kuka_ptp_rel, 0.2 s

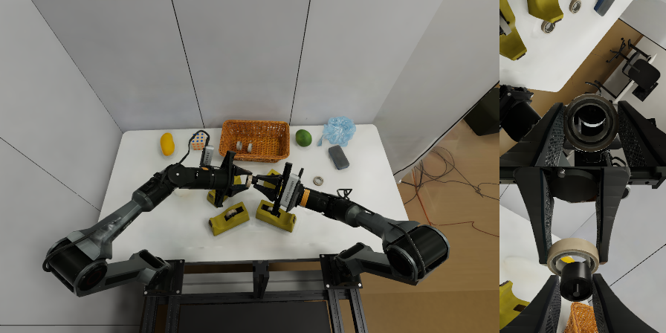R joints 29 71 -19 -49 -58 -16, 210 -31 280, 40 91 -2, 65 -27 71, 23. L joints -35 72 -51 -52 38 -56, 216 10 289, 24 -79 -56, 66 -29 69, 40. Camera -154 -1 974, 52 0 -86, -4 -100 -2

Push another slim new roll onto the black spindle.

R: PTP_REL {A1 -0.01, A2 0.00, A3 0.00, A4 0.07, A5 0.01, A6 0.00}
R: GRIP(0.0)
L: PTP_REL {A1 -0.05, A2 -0.04, A3 0.02, A4 0.11, A5 -0.15, A6 -0.14}
L: GRIP(33.3)
